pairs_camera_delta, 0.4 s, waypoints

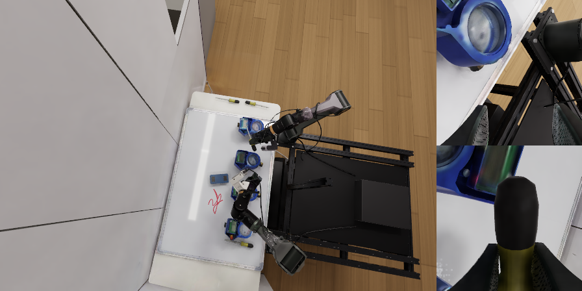R 185 -16 1112, -63 41 65, -72 0 -69, 18. L 172 158 1048, 40 -49 77, 55 -55 -63, 38. Camera 1288, 0 -24 -97

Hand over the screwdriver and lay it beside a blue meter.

R: position x=+12 y=+18 z=-19 rotation rx=+2.0 ry=-10.8 rz=-8.8 grip=-18 | L: position x=+10 y=-51 z=+2 rotation rx=+4.2 ry=+3.5 rz=+0.6 grip=+1
